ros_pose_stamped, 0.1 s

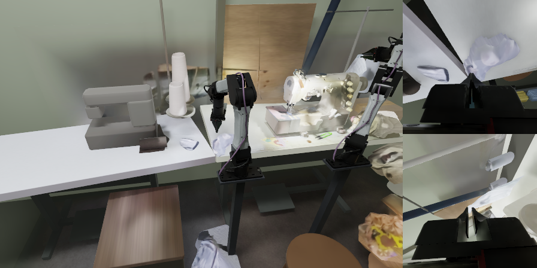R 429 -544 394, 93 8 -37, -37 17 -91, 9. L 292 326 72, 12 -5 -99, -37 -93 0, 0. Camera -737 562 767, 82 -12 -57, -15 -99 -1
right_pose: {position: {x: 0.4291, y: -0.5442, z: 0.3945}, orientation: {x: -0.550, y: 0.617, z: -0.339, w: 0.449}}
right_gripper: {position: 0.0088}
left_pose: {position: {x: 0.2924, y: 0.3262, z: 0.0723}, orientation: {x: 0.980, y: -0.188, z: 0.064, w: 0.013}}
left_gripper: {position: 0.0000}

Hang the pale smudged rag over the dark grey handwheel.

right_pose: {position: {x: 0.4260, y: -0.5328, z: 0.4055}, orientation: {x: -0.558, y: 0.594, z: -0.336, w: 0.472}}
right_gripper: {position: 0.0000}
left_pose: {position: {x: 0.2922, y: 0.3262, z: 0.0721}, orientation: {x: 0.980, y: -0.188, z: 0.063, w: 0.013}}
